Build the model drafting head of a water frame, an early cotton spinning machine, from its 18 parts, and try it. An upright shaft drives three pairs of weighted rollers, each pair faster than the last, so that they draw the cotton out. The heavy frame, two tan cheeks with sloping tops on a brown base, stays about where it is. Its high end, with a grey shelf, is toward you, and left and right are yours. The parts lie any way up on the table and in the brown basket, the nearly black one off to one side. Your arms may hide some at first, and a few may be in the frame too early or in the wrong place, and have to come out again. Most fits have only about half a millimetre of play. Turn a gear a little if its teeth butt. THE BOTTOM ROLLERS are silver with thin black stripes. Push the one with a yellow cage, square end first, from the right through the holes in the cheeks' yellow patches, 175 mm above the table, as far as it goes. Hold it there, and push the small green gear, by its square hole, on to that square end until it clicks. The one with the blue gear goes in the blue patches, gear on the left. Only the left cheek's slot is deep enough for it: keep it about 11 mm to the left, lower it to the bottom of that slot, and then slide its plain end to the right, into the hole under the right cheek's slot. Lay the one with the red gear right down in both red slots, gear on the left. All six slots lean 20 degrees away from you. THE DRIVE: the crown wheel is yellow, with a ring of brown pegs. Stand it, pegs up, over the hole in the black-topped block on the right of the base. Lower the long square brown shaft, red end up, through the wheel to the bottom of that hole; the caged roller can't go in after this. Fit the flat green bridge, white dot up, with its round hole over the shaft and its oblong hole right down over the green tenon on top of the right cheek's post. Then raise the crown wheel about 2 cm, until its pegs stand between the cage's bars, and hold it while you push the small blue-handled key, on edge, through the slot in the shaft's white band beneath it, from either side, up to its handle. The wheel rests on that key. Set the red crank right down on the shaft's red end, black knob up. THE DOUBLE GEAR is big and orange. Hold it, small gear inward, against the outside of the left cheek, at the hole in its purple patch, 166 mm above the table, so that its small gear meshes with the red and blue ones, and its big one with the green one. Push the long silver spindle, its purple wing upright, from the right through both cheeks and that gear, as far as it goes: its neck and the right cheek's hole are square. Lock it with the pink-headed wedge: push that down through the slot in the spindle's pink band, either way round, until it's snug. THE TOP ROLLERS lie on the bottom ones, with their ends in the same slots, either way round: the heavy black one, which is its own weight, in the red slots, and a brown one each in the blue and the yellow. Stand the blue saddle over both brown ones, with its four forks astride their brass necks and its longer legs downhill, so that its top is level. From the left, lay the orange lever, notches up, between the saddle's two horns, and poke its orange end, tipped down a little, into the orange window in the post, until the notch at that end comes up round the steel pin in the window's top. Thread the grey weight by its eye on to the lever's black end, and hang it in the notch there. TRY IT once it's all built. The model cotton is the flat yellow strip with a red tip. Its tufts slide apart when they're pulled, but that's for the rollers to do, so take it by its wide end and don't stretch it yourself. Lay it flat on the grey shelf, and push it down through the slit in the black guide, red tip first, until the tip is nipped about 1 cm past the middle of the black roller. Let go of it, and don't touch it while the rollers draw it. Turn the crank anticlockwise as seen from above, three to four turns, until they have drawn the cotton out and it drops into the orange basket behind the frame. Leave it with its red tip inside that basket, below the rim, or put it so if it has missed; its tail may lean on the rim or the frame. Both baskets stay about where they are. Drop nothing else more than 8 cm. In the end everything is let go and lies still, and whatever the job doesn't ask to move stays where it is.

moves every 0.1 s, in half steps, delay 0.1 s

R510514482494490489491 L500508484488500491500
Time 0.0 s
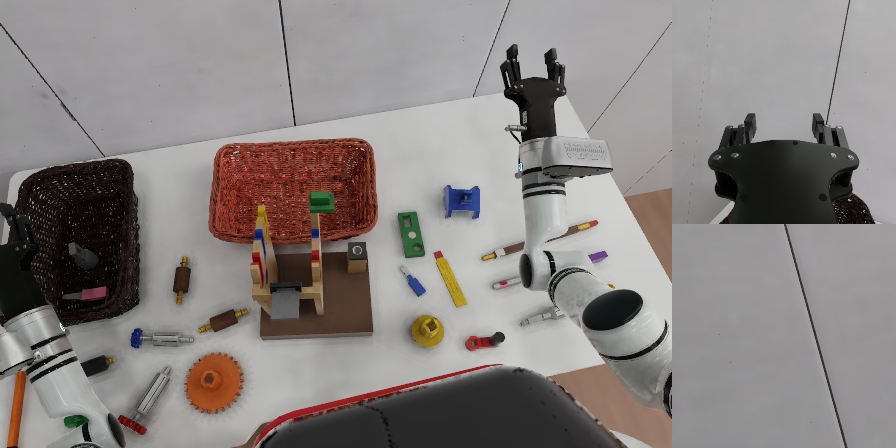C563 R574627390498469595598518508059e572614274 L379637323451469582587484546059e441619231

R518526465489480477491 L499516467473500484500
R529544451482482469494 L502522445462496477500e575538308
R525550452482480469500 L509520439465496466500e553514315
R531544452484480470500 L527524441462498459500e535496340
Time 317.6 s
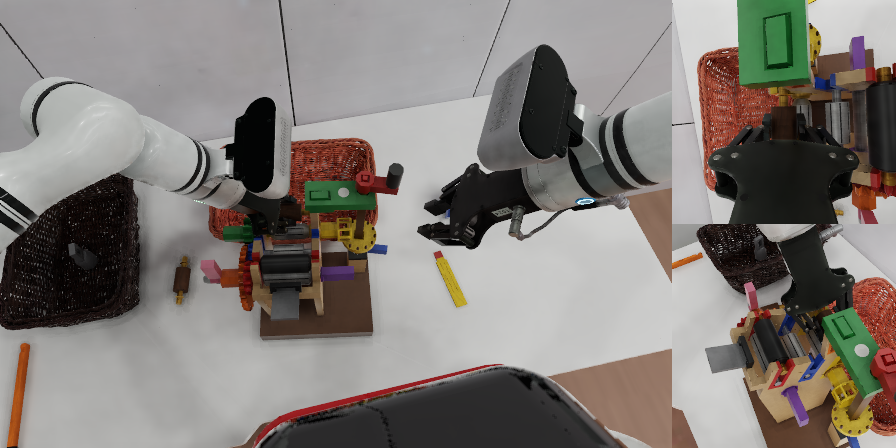C563 R525615310449585517531500595025e603582290 L483644329540589524499527404026e421570264

L504494499
L504496499
L504496499
L504496499
L504496499
L504496499
L504498499
L504498499
L504498499
L504498499
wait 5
L504502501502496500500
L502504500504494501500
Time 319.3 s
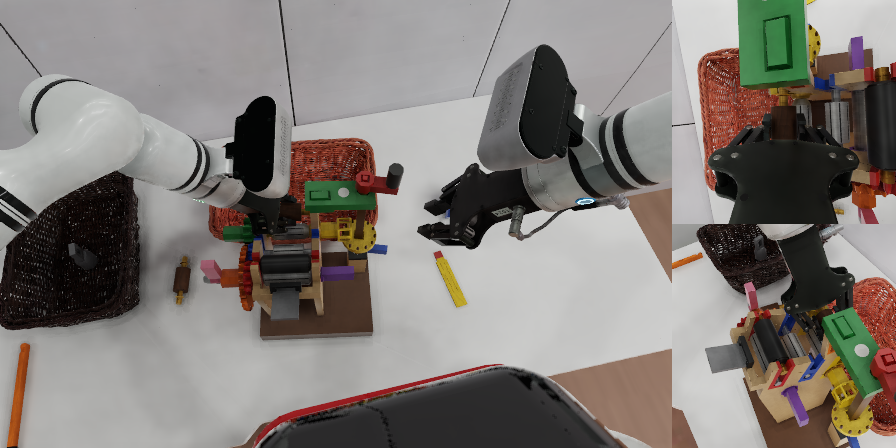C563 R525615310449585517531500595025e603582290 L483644328539589524500527404026e421570264

L500504502
L498504502
L500504502
L499506504
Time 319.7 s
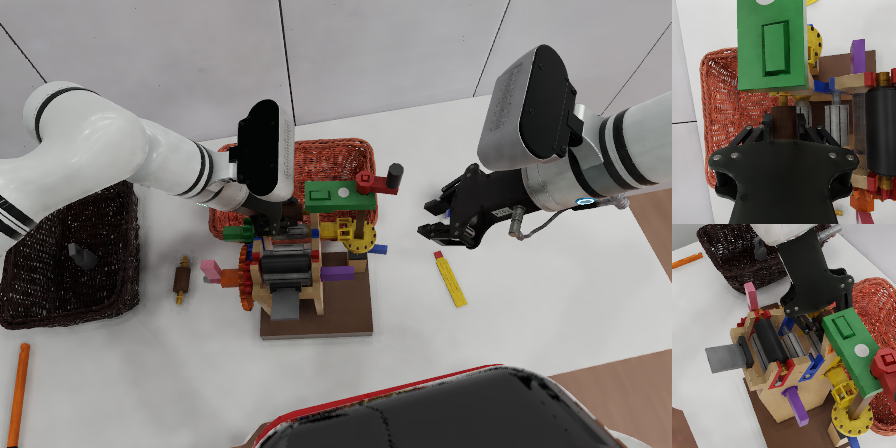C563 R525615310449585517531500595025e603582290 L483644328539588526500528404026e420570264

L500506502
L502504500
L500504500
hold
L498504500
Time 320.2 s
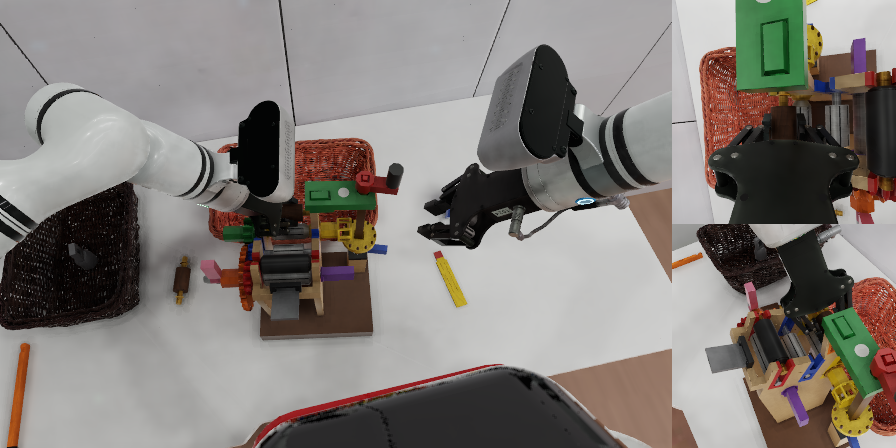C563 R525615310449585517531500595025e603582290 L483644328539588526501528404026e420570264

L498504500
L500506502
L500506502
L500506500
L500504500
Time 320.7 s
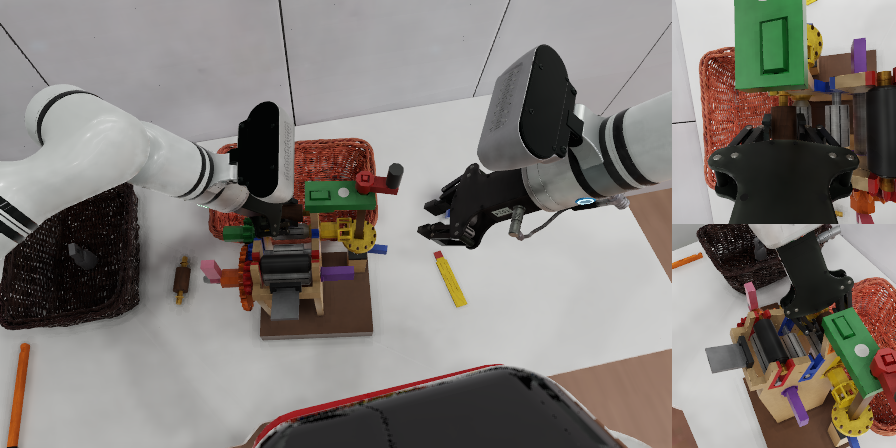C563 R525615310449585517531500595025e603582290 L483645328539588526501528404026e420570264

L500504500
L500504500
hold
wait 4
L500500500500498500514
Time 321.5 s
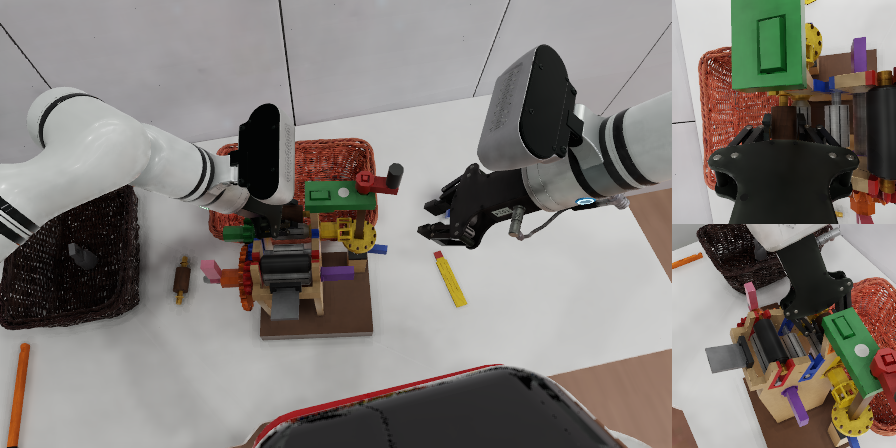C563 R525615310449585517531500595025e603582290 L483645328539588526501528404026e420570264

L500500500500498500514
L499498504502500500510
L496496507
L496496507
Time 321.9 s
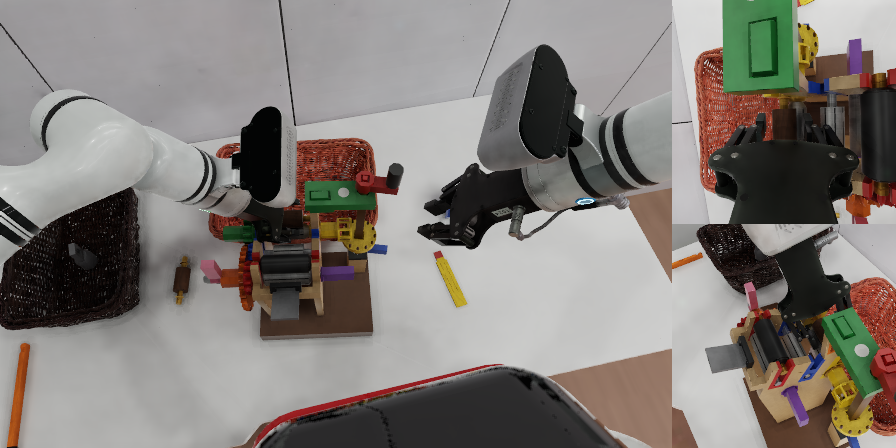C563 R525615310449585517531500595025e603582290 L484646327539589526501527404039e420571264

L497496505
L499498504
L498480498
L500460490
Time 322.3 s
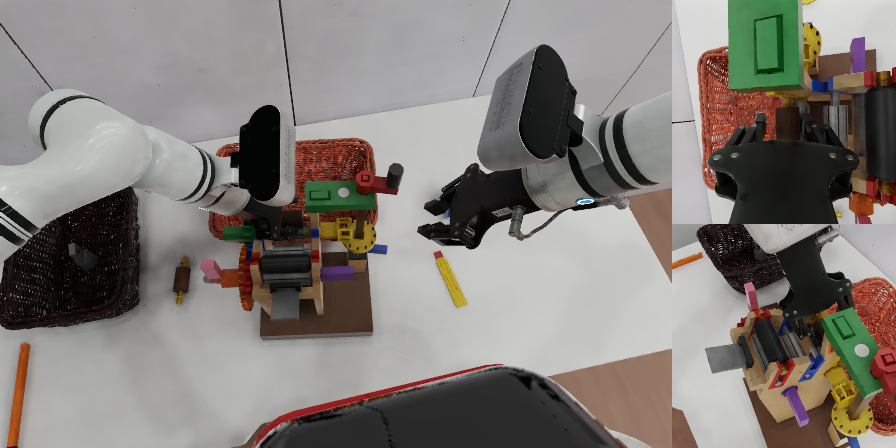C563 R525615310449585517531500595025e603582290 L483644328538588526501528404039e419569263

L501450488
L499450487
L498470491
L498488498
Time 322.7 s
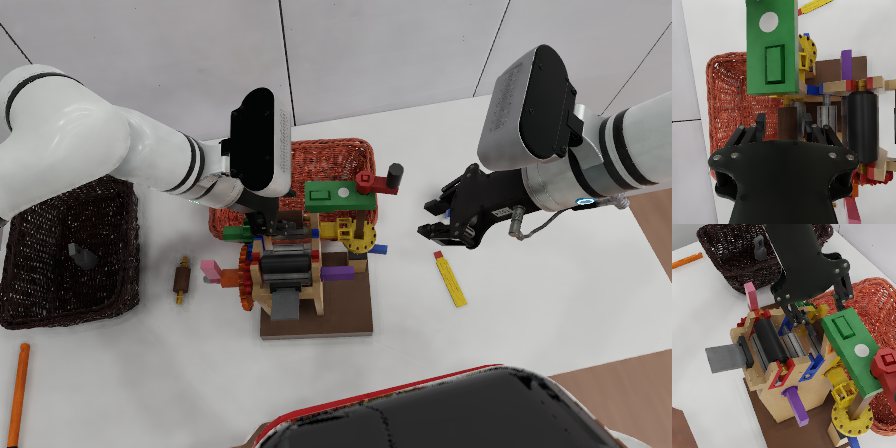C563 R525615310449585517531500595025e603582290 L483636326539588527501528404039e418565263

hold
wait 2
L479486503502514509500
L455474509504528517500
L446474513504530517500
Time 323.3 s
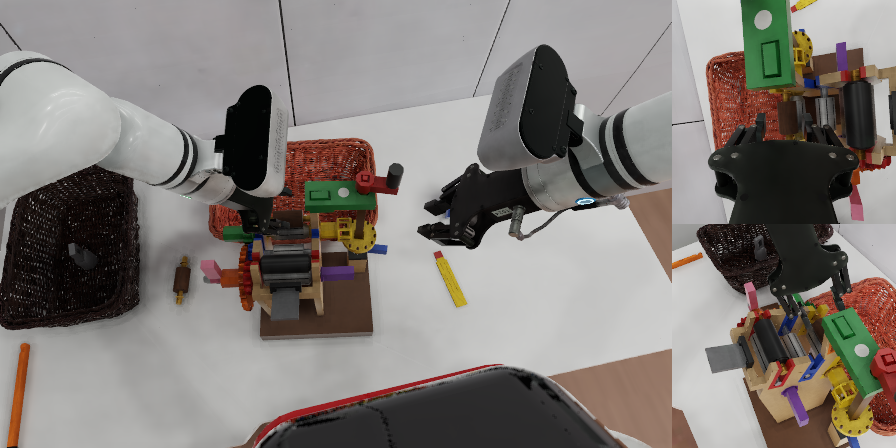C563 R525615310449585517531500595025e603582290 L478633326536590524489530405039e418563263

L449482507504530517500
L450492503502528519500
L452494506504530519500
L452502504504530519500
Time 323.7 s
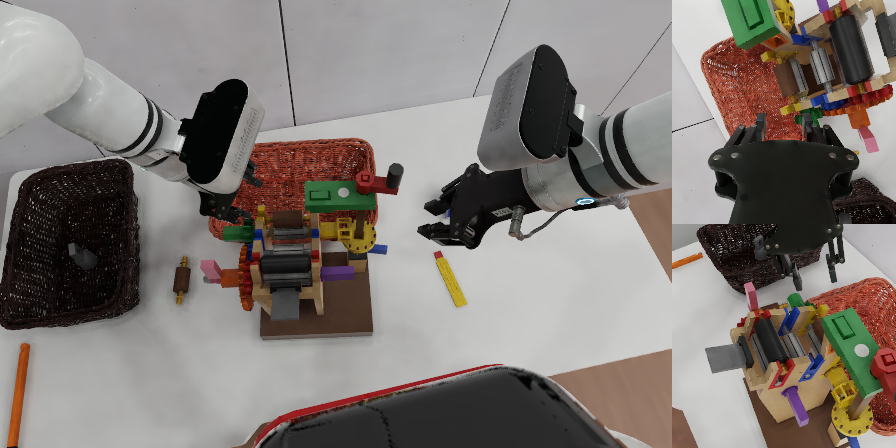C563 R525615310449585517531500595025e603582290 L468631327528594520464529412039e420559265

L452508502504530519500
L453516500502530519500
L455520498502530517500
L458528495504530517500
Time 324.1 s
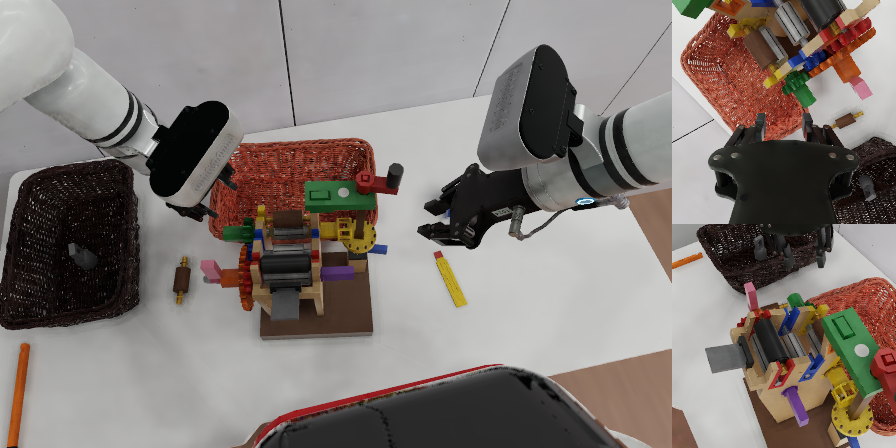C563 R525615310449585517531500595025e603582290 L460633328521596517443526422039e421558265

L456532494504530519500
L455540492504532519500
L459544493504532519500
L461554489502530519500
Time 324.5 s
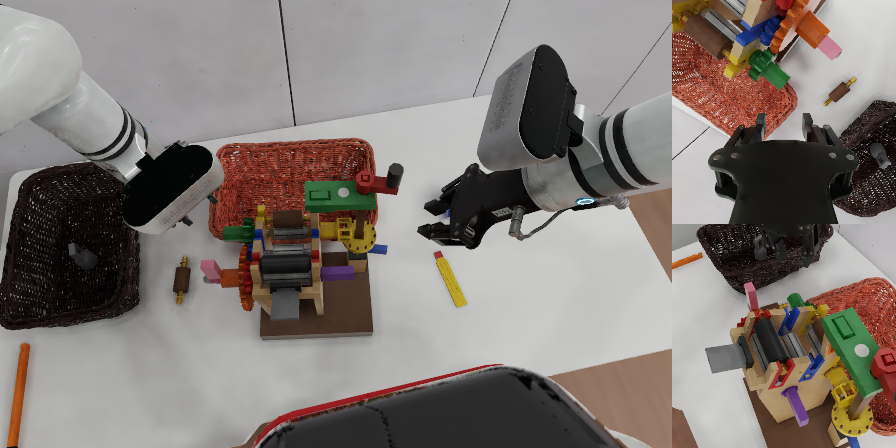C563 R525615310449585517531500595025e603582290 L450641327510598517422518441039e420560265

L463558490502530519500
L464564488502530517500
L466566486504532517500
L480544489502518511500
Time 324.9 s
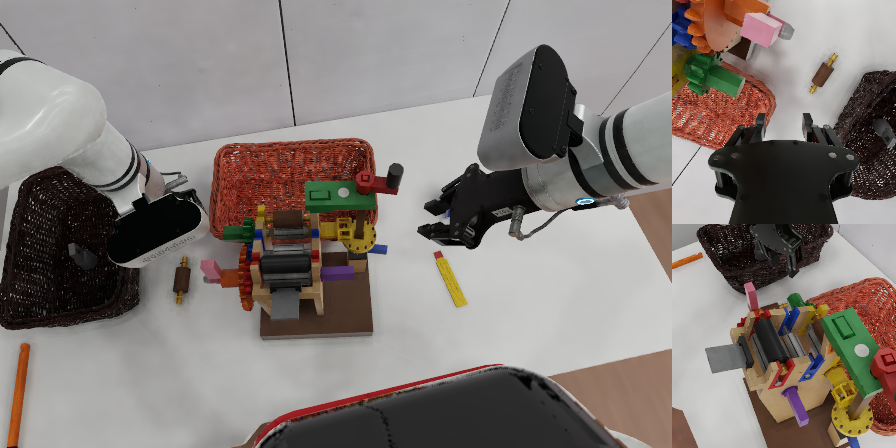C563 R525615310449585517531500595025e603582290 L442652325501598518409508460039e418564263

L482546488502518511500
L477558491503524513500
L479554485500520510500
L485552486502518511500
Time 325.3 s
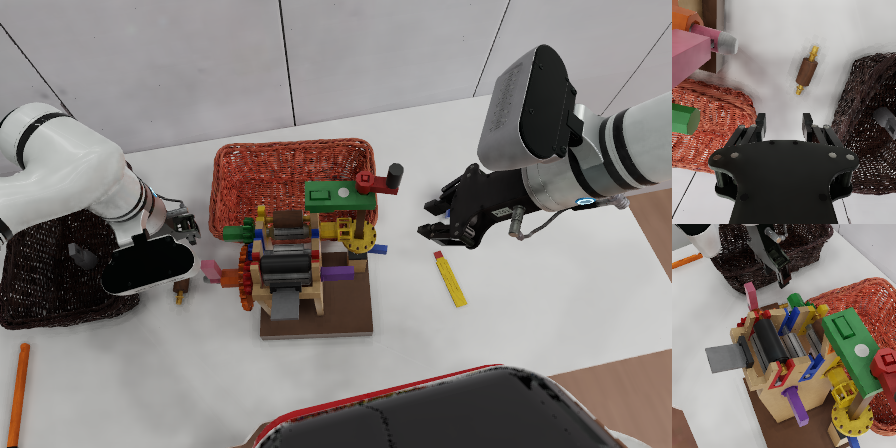C563 R525615310449585517531500595025e603582290 L438661323496598520404501473039e417569261

L480562487503522513500
L485558484500520510500e497540487
L488550487500516508500e499538487
L492548488501514506500
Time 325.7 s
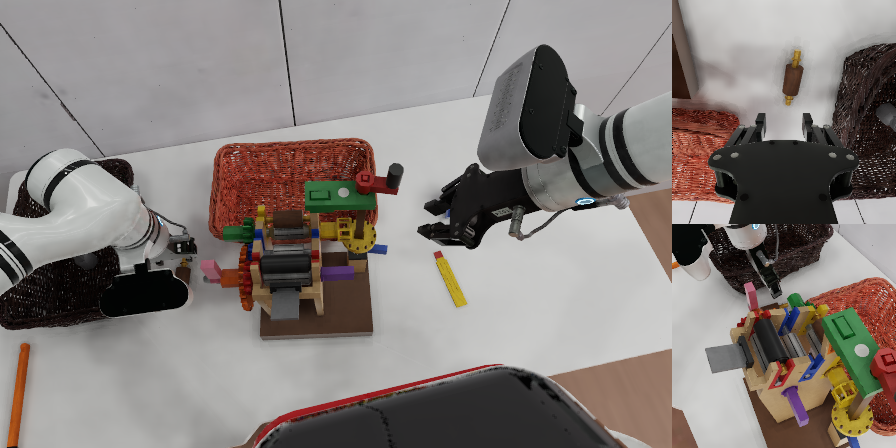C563 R525615310449585517531500595025e603582290 L434670322491597522401494485039e416574260

L491544486501512506500
L495526493501506504500
L499522494502506502500
L501522494502506502500
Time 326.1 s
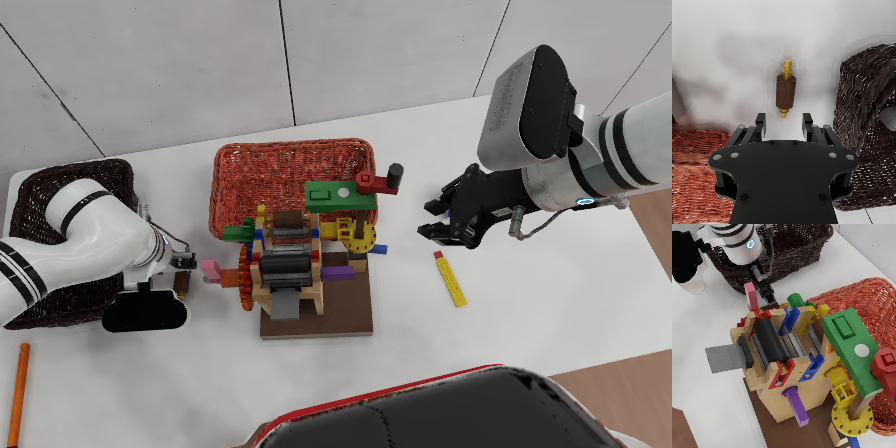C563 R525615310449585517531500595025e603582290 L432677320489596525401490492039e416578258

L498524491500506502500
L499520494500506502500
L497518495
L499518494500504502500
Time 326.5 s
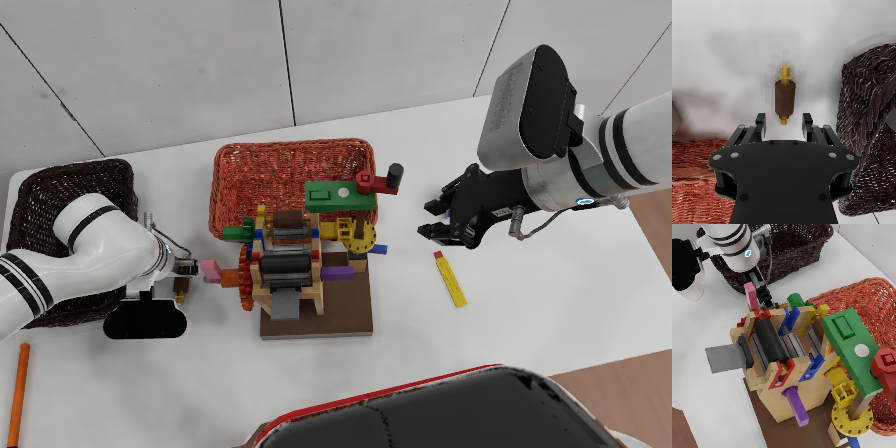C563 R525615310449585517531500595025e603582290 L432681319488596525401489496039e416580258

L499518496
L499516496500504502500
L501508496
L501504496
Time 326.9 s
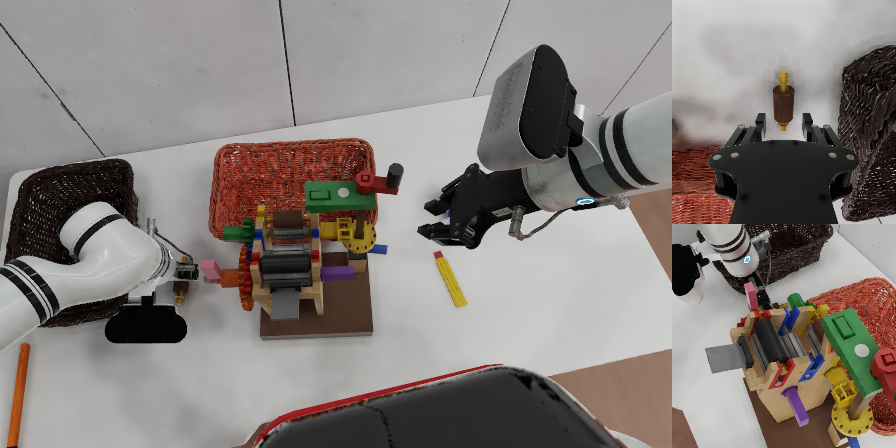C563 R525615310449585517531500595025e603582290 L431683319487596525401487498039e416581257

L501504496
L500504498
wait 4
L498516502
L497528505
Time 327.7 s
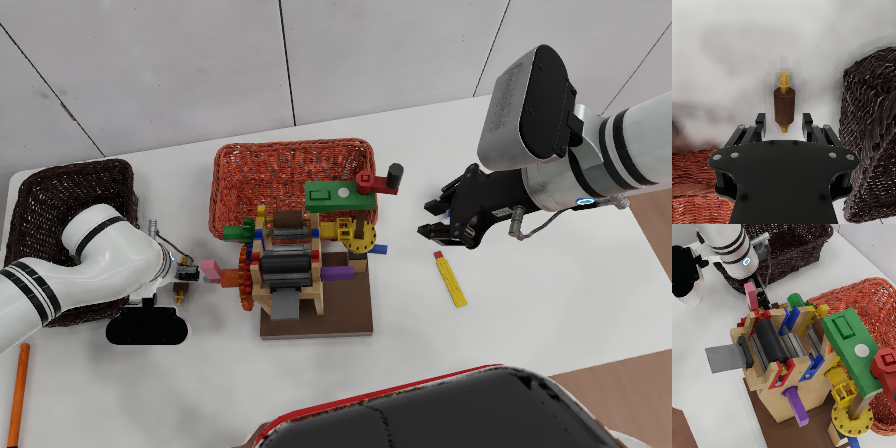C563 R525615310449585517531500595025e603582290 L431684319487596526401487498039e417582257

L497530505
L499524506
L500520502
L500518502
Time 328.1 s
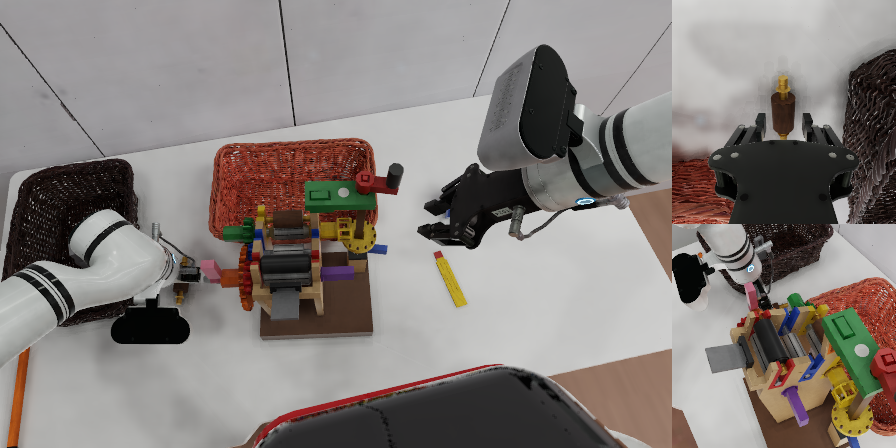C563 R525615310449585517531500595025e603582290 L431690320487596525401487498039e419585258

L500516502
L500516502
L500516502
L500512502
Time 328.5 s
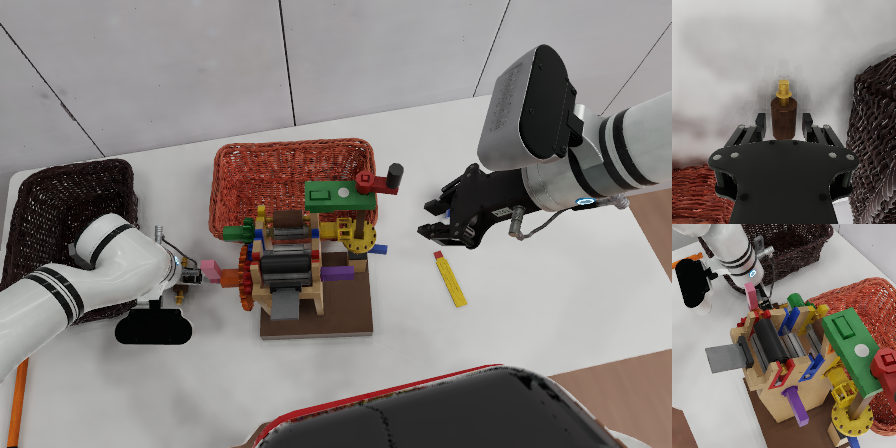C563 R525615310449585517531500595025e603582290 L430693321487596525401487499039e421587258

L502506500500498498462
L502502500500498498462
L500500500500500500474
L500500500500500500476
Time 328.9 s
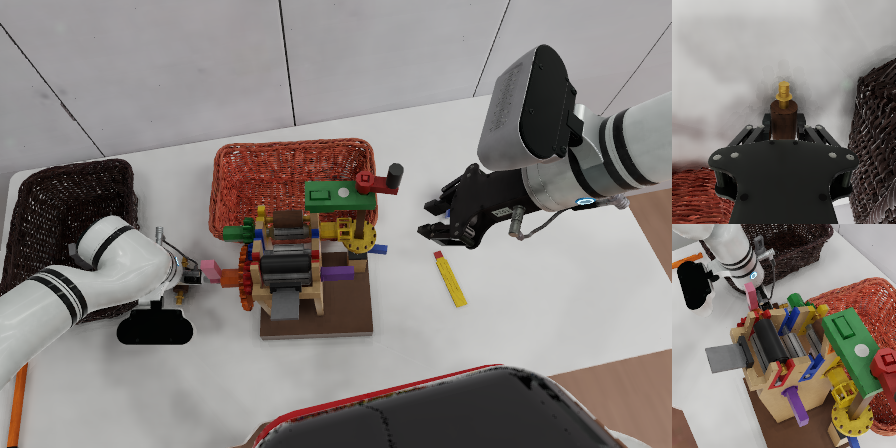C563 R525615310449585517531500595025e603582290 L430693321487596525401487498025e421587258

L500500500500500500476
L500500500500500500476
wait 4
L500474500
L500450498
L499430496500504500490
L498424489500508500490
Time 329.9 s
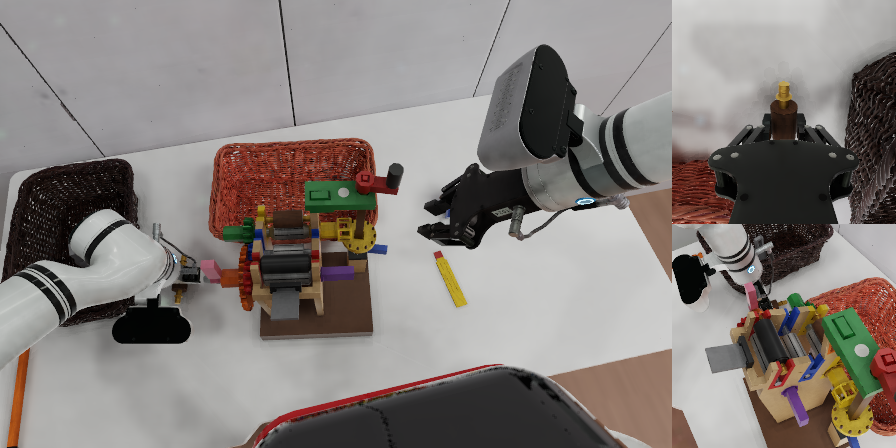C563 R525615310449585517531500595025e603582290 L431686320488596525401488500025e417583257

L500418482500512500490
L501414476500514500490
L506402471500518500490
L509392469500524500490
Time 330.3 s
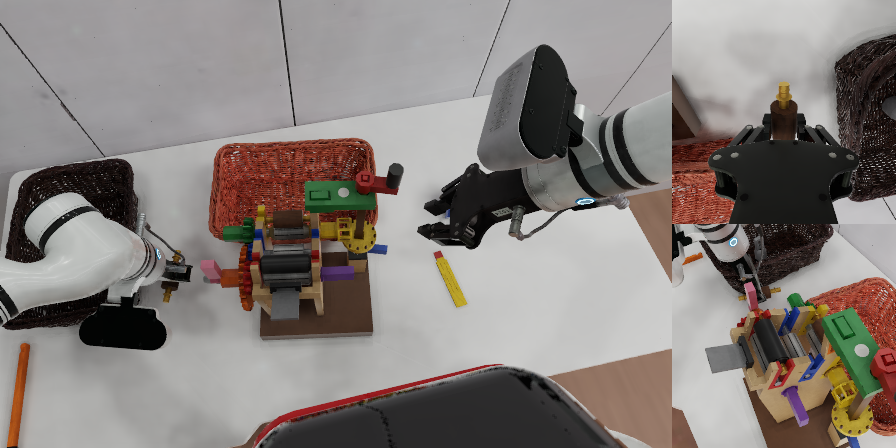C563 R525615310449585517531500595025e603582290 L433672315492596525401489508026e411573254

L513388470502526500490
L515388469502526500490e472438467
L519390469500530500490e480442471
L519394467498532500490
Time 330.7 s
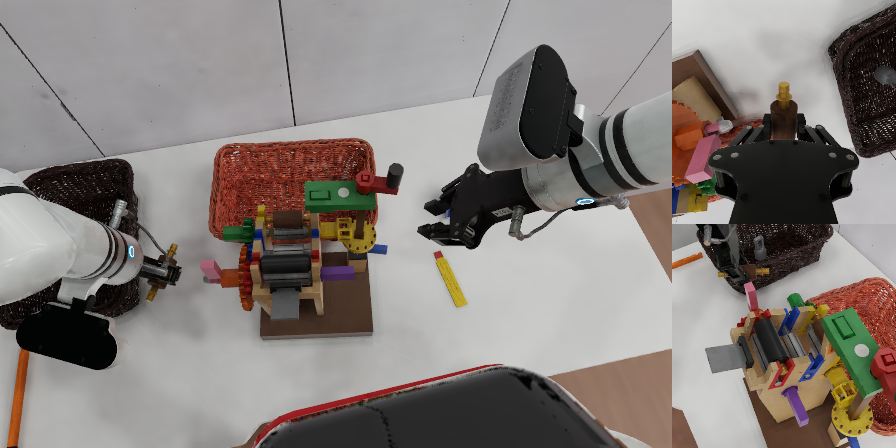C563 R525615310449585517531500595025e603582290 L439647308499597526405491531026e405559248

L525396471498534500490
L530396476500534500490
L535408479498536500490
L536418483498536498490
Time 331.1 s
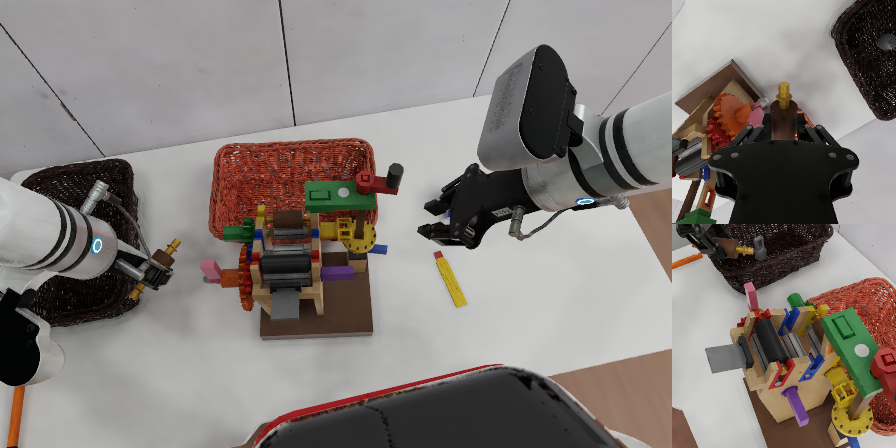C563 R525615310449585517531500595025e603582290 L445628301506597523417492555026e404548245

L541434491498536498490
L542444495500536498490
L547458502498536498490
L550470507498536498490e521510535
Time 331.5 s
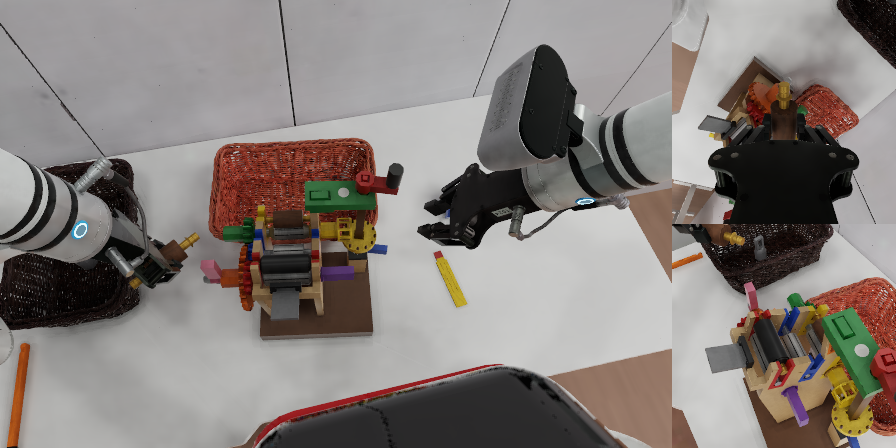C563 R525615310449585517531500595025e603582290 L452618300513597520432494573025e406544246

L555486512499538496490e525518544
L556498514497538495490
L557510521497538497490
L560520526497538497490
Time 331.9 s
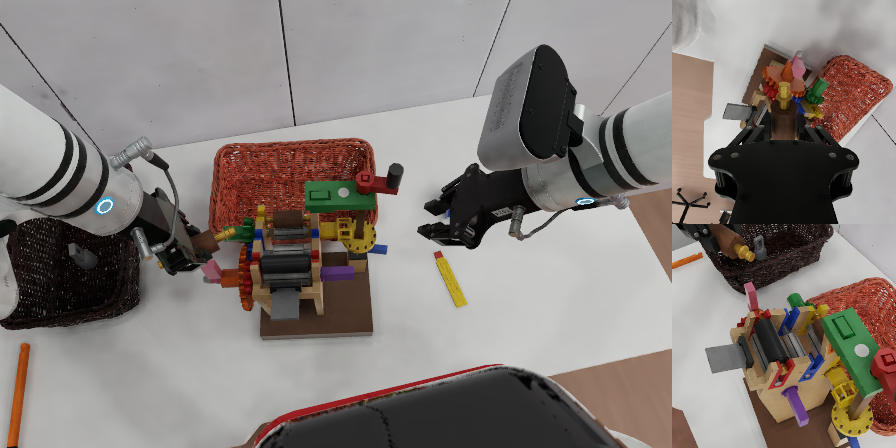C563 R525615310449585517531500595025e603582290 L464616303521597513458496590025e412548255

L559532529497536497490
L557538531498532498490
L542530522498522498490
L536530522498518498490
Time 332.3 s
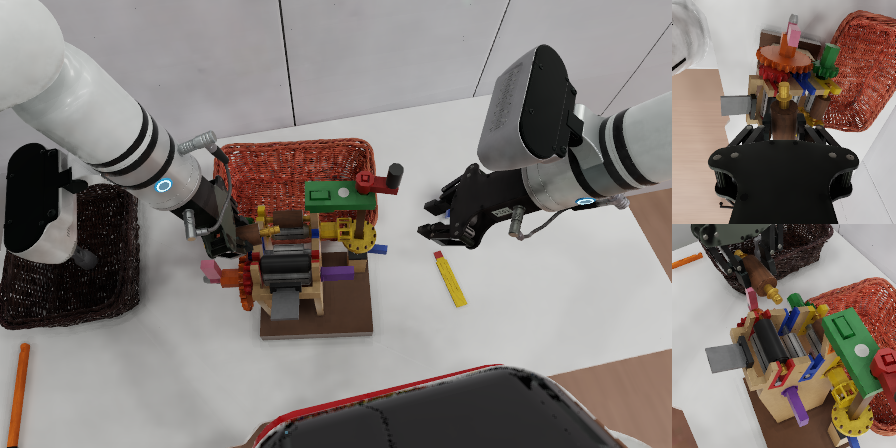C563 R525615310449585517531500595025e603582290 L474622309525597507479498598025e420553264

L532532523498518500490
L532532521498516500490
L522518513500510500490
L514516511500506500490
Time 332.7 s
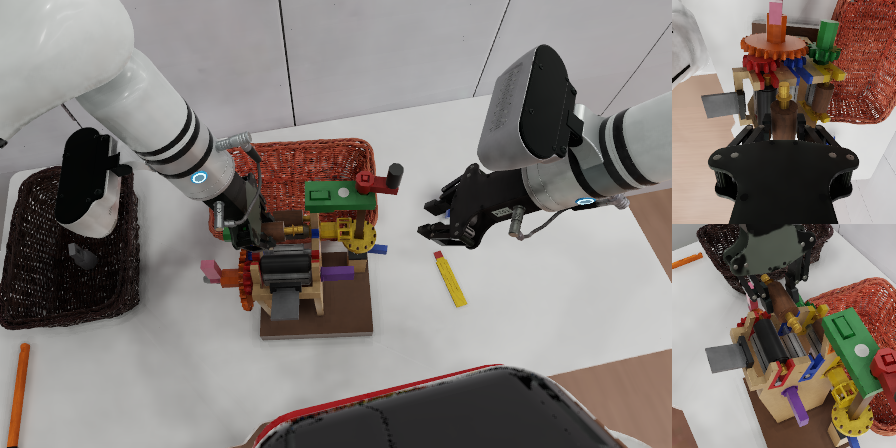C563 R525615310449585517531500595025e603582290 L479628313525597503489499599025e426556269

L512516511500506500490
L514518511500506500490
L512514509
L508512508500504500490
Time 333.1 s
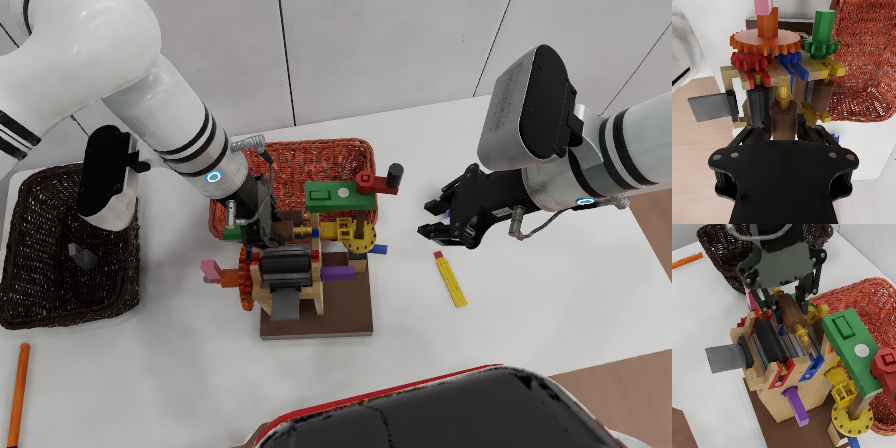C563 R525615310449585517531500595025e603582290 L481631315526597502493499600025e429558270

L508510508
L508510508500504500490
L508510508
L507508506
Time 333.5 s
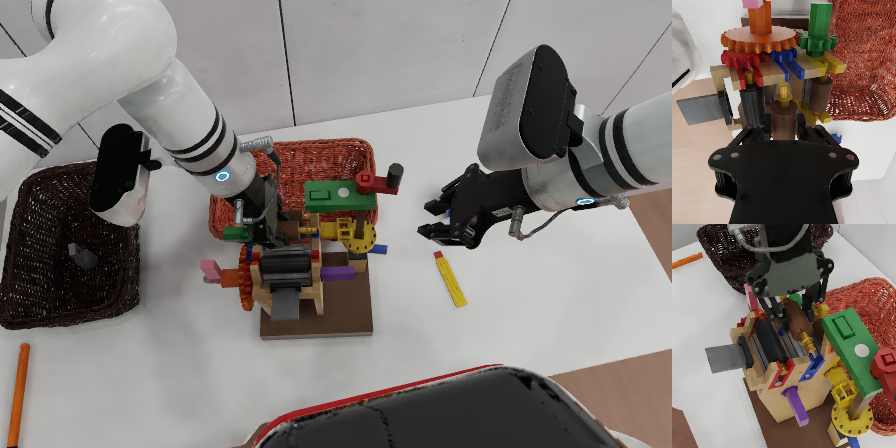C563 R525615310449585517531500595025e603582290 L482634316526597502495500600025e431559271

L503502503
hold
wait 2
L501504504500502500506
L501510504
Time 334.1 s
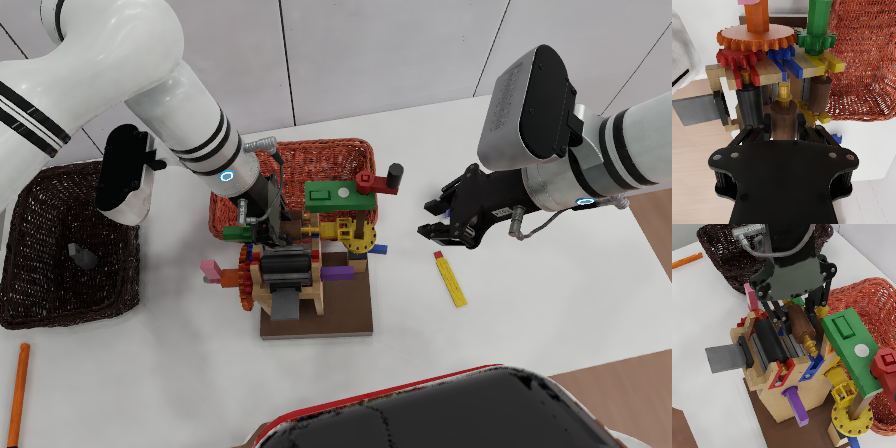C563 R525615310449585517531500595025e603582290 L482634317526597502496500600026e432560272

L501514504
L501514504
L499516504
L500516502
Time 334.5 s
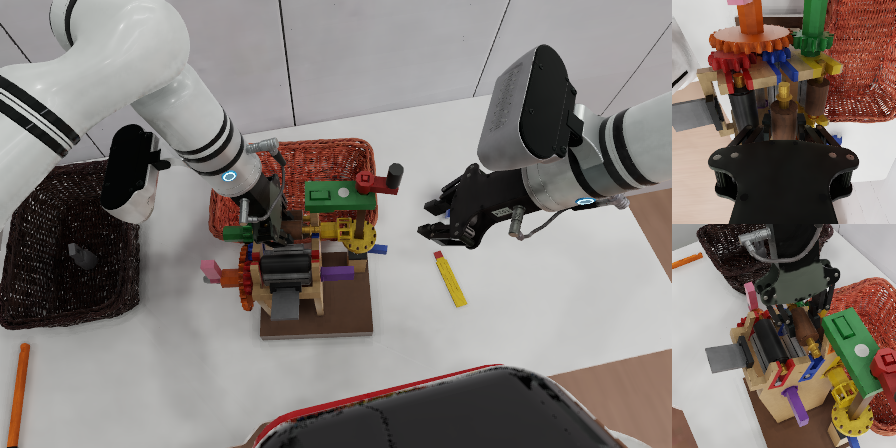C563 R525615310449585517531500595025e603582290 L483637318526597501496499600026e433561272

L500514502
L500514502
L500516502
L500516502
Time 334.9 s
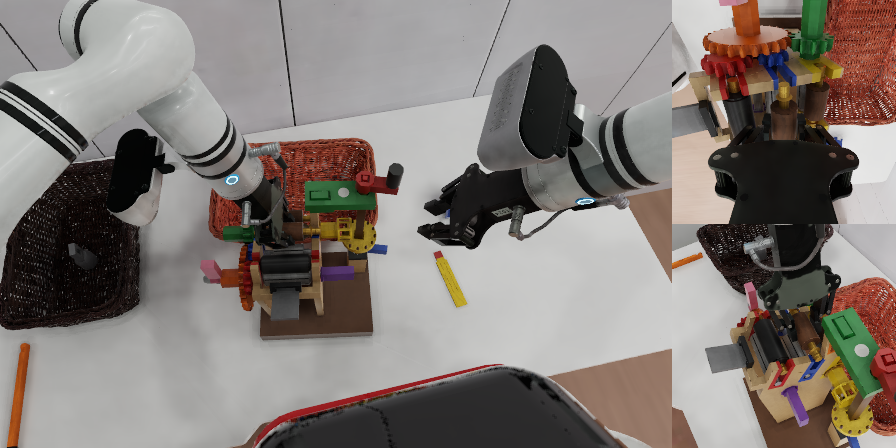C563 R525615310449585517531500595025e603582290 L483639318526597502496499600026e434562272

L500512498
L501506496
L500504498
hold
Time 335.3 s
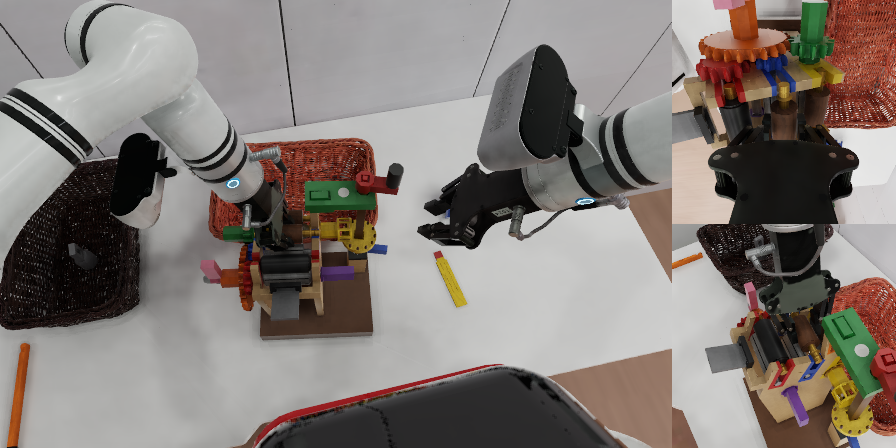C563 R525615310449585517531500595025e603582290 L482641318526597502496499600026e434563272

hold
hold
L500502498500498500514
L500502498500498500514
L500500500500500500510
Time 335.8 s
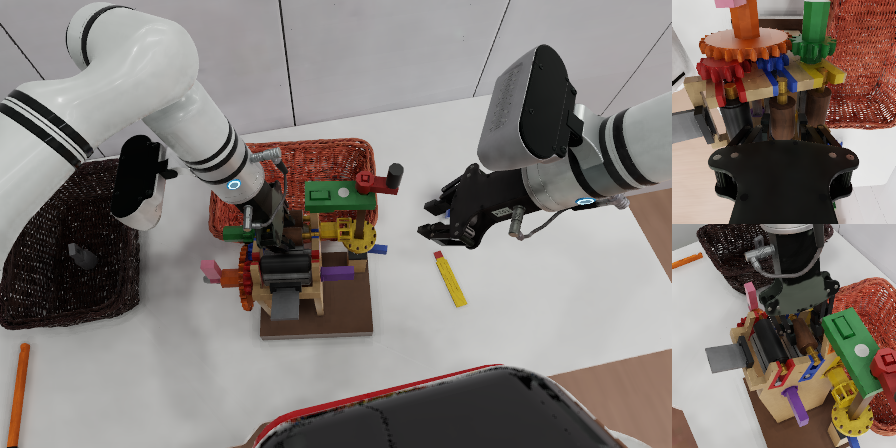C563 R525615310449585517531500595025e603582290 L483641318526597502496500600037e433563272

hold
hold
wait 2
L494480499
L490460500
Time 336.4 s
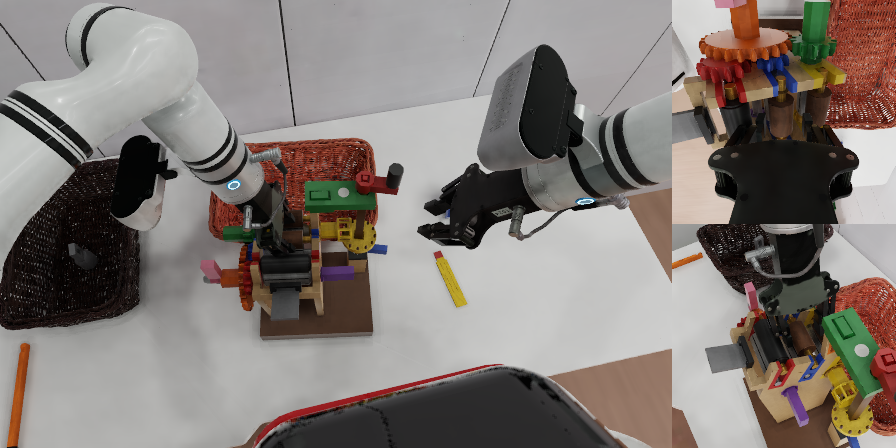C563 R525615310449585517531500595025e603582290 L482640318526597501496500600038e433562272

L487448501
L487450501
L491470502
L497488503
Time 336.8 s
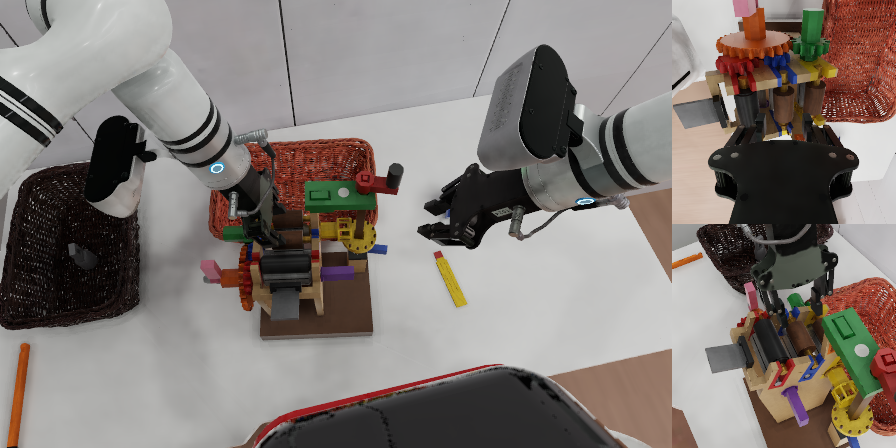C563 R525615310449585517531500595025e603582290 L480632318526597501496500600038e432559272

hold
hold
R513522515503498497512 L476492489
R526544532506496493512 L448484474
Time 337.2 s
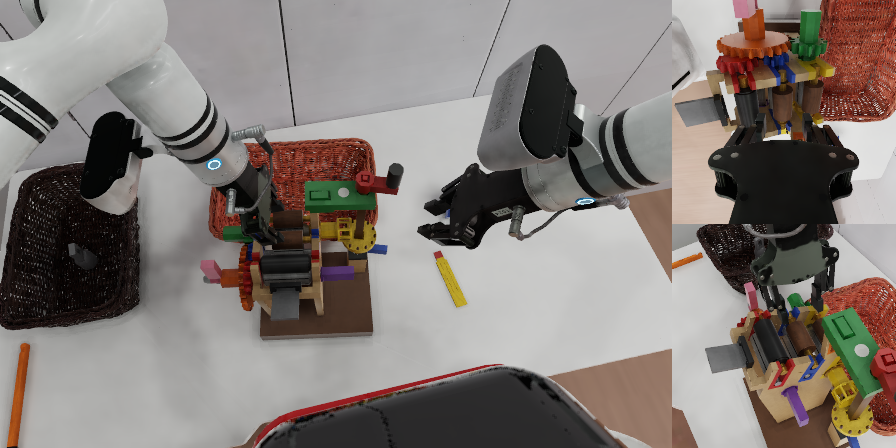C563 R526616311450585518529498596028e603583289 L479631317526597502496499600038e430558270

R535558538504498491508 L429484468
R521538525 L451492479
R522538523503498495500 L451498479
R526546532506494493500 L445500471
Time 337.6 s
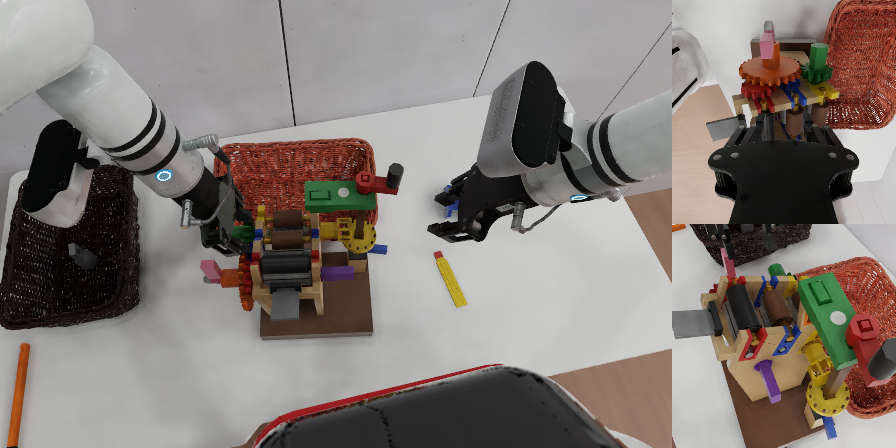C563 R531625318454586520526492596036e605587286 L469628312526597502497499600038e421557265

R535556536504498491500 L428500466
R521536525 L452500475
R522538523503498495500 L452506475
R526548532506494493500 L445510469
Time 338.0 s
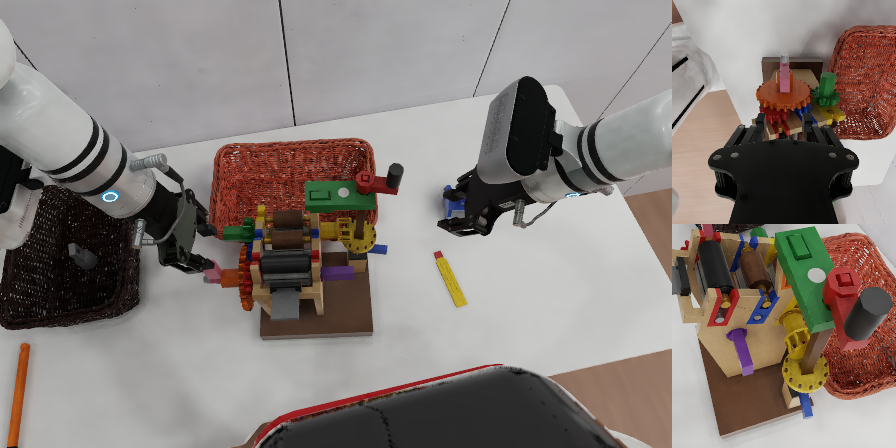C563 R536633324458588521523487597036e607590283 L459628306526597502497499600038e413557258

R535558538506498491500 L430514464
R521536525503500495500 L454508478
R522536523503498495500 L456512476
R526546532506496493500 L449516470
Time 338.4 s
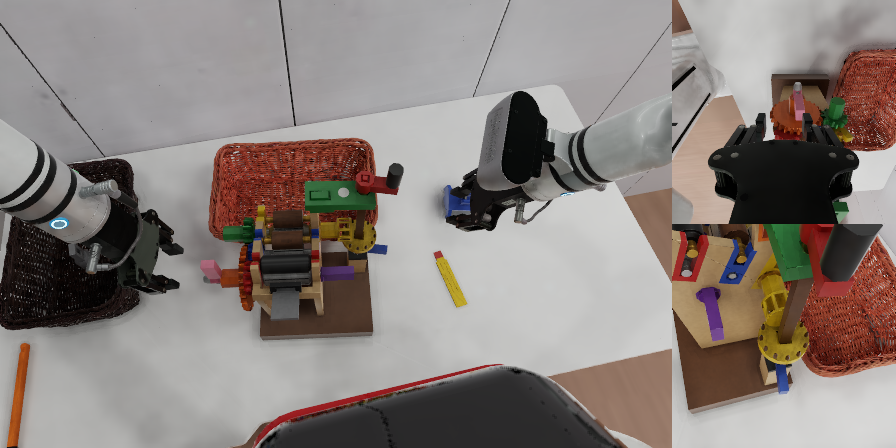C563 R542642330462589524519482597036e608593280 L448630301526597502497499600038e407558251

R535558536506498491500 L432522463
R522538523503498495500 L456514476e477516464
R522538523503498495500 L456518476e479518465
R525546534506496493500 L452526469
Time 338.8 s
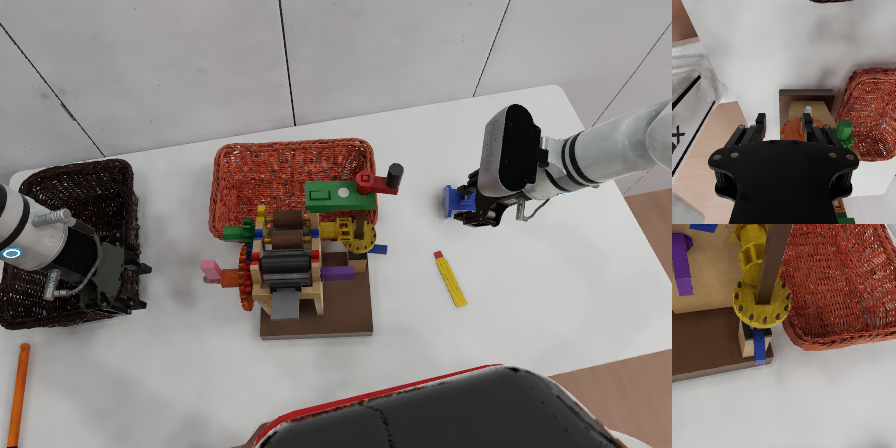C563 R547651336466590526515478596036e608595278 L439633296526596502497499600038e402559243

R535556538506496491500 L437532461
R521536525505498495500 L456520476
R520538523503498495500e489518494 L480508489
R526548530506496493500
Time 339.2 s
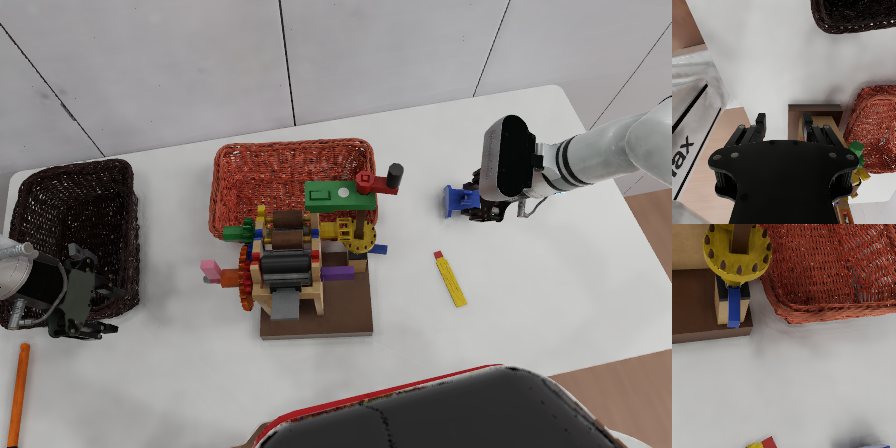C563 R552660343470591529511473596036e607597277 L430638290526597501496500600038e399561238

R529552535506498493500
R520536523503498495500
R516530520503498497500
R512528521505496497500
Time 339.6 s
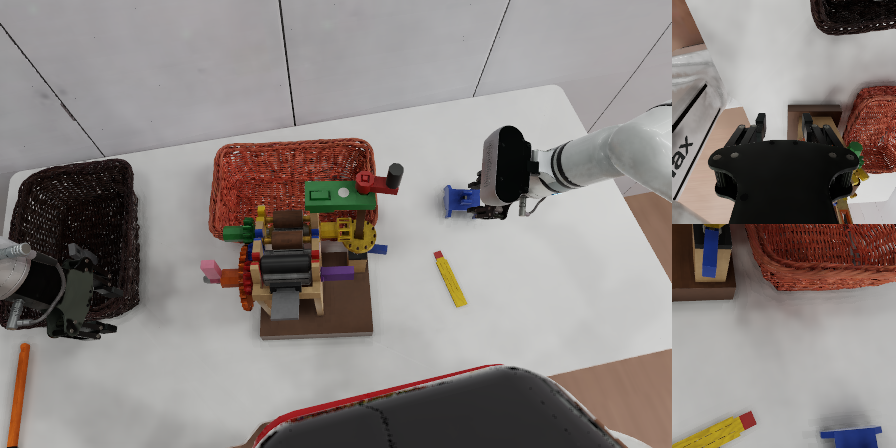C563 R557668349473591532508469595036e606599277 L430637290526597501496500600038e399561238

R515528518503498495500
R512522513
R508518512502498498500
R506514510
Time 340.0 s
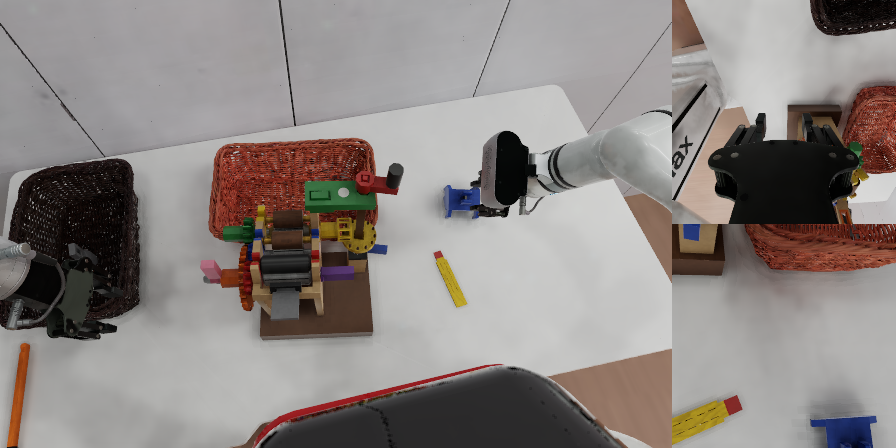C563 R560672352475591533505467594036e604600277 L430637291526597501496500600038e399561238

R505514507500500498500
R507512506501500496500
R503512507
R505512507502498498500
